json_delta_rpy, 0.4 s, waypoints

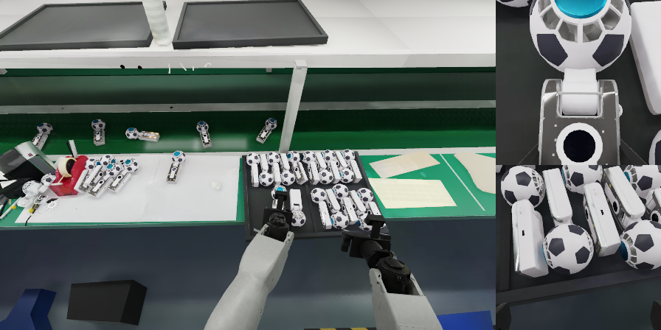R 448 -303 147, 76 -9 -64, -12 -99 0, 89. L 570 -55 60, 69 -12 -71, -17 -99 0, 42. Base. Camera 161 59 862, 63 0 -78, 0 -100 0

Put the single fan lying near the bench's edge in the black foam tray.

{"right": {"position": {"x": 0.3, "y": 0.1, "z": -0.2}}, "left": {"position": {"x": -1.7, "y": -1.7, "z": -18.0}, "rotation": {"roll": 0.1, "pitch": 0.2, "yaw": -0.2}, "grip": 0.40}, "base": {"forward": -0.1, "left": -0.3, "turn_left": 0.0}}
